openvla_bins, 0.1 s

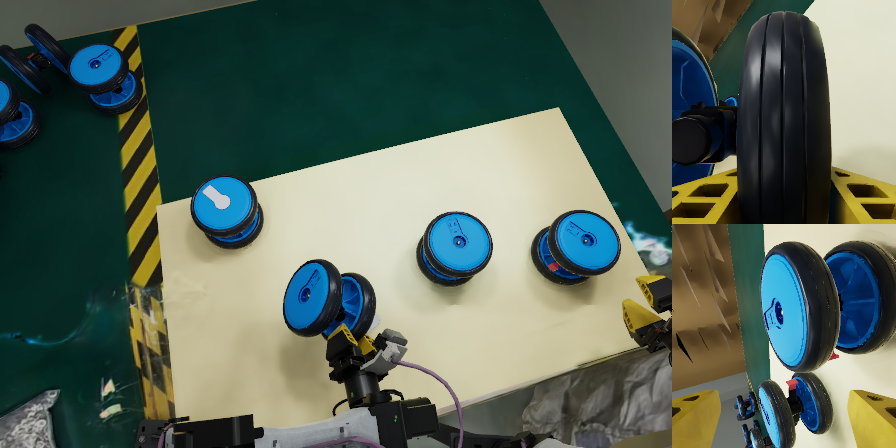R 549 127 793, -30 -65 70, 12 70 70, 66. L 25 200 801, -18 -72 67, 73 36 58, 33. Camera 956, 0 -36 -93

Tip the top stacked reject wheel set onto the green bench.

128 128 128 128 128 128 181 130 115 119 126 145 114 0
